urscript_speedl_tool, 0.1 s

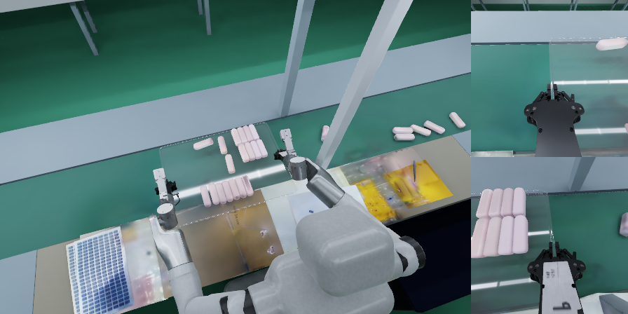R 213 1119 750, -13 63 76, 97 -5 22, 8. L -308 1121 587, -25 50 83, 96 0 29, 7. Camera 1168, 0 84 54, 100 0 0

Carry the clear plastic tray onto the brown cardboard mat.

speedl(in_tool([-0.019, -0.009, -0.016, 0.00, 0.00, 0.00]), a=5) # right
rq_move(255) # right
speedl(in_tool([-0.015, -0.011, -0.022, 0.00, 0.00, 0.00]), a=5) # left
rq_move(255) # left
